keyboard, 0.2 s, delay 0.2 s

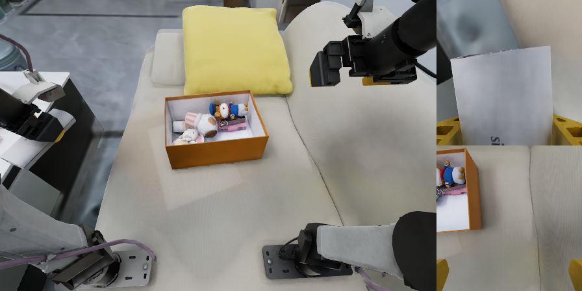R 247 241 332, -4 88 48, 100 1 7, 94. L -397 387 310, 13 97 20, 92 -4 -38, 54. Camera 556, 2 81 58, 100 -2 0

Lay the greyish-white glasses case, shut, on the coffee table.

L> a20 f5 s4 q3 x6
